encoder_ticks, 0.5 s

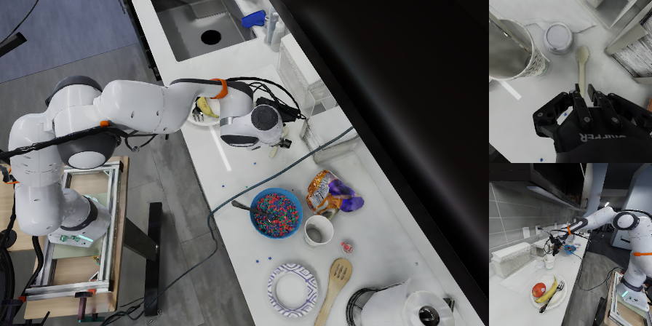R joints 15 29 -1 -101 25 142 114, 693 207 67, 18 31 -93, 87 -49 0, 25. Camera 553 -354 1067, 2 44 -90, 100 -7 -1
2217,2375,2031,902,2333,3669,3344,25

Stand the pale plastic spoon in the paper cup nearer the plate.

2198,2434,2056,924,2379,3717,3295,24
